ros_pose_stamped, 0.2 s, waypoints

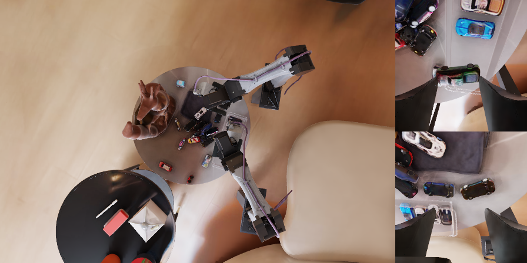R 231 -167 89, 25 4 -97, -17 -98 -8, 77. L 191 49 95, 7 -27 -96, -99 5 -8, 63. Camera 300 26 1290, 2 -4 -100, -99 -16 -1
right_pose: {position: {x: 0.2312, y: -0.1670, z: 0.0894}, orientation: {x: -0.988, y: 0.090, z: -0.122, w: 0.032}}
right_gripper: {position: 0.0773}
left_pose: {position: {x: 0.1906, y: 0.0489, z: 0.0950}, orientation: {x: 0.677, y: -0.723, z: 0.123, w: 0.068}}
left_gripper: {position: 0.0630}

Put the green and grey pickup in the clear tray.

right_pose: {position: {x: 0.2311, y: -0.1670, z: 0.0894}, orientation: {x: -0.988, y: 0.090, z: -0.122, w: 0.032}}
right_gripper: {position: 0.0771}
left_pose: {position: {x: 0.1834, y: 0.0394, z: 0.0806}, orientation: {x: 0.641, y: -0.753, z: 0.117, w: 0.088}}
left_gripper: {position: 0.0266}
